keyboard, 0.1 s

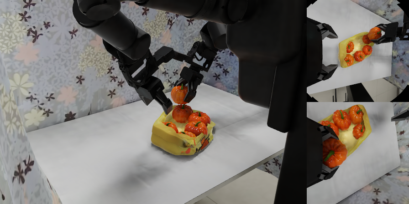R 111 487 1189, -43 88 -19, -42 -1 91, 82. L 19 429 957, 35 88 32, 67 1 -74, 89. Camera 592, 0 39 92, 100 0 0

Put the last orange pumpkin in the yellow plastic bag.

R> a11 s20 q1 x6
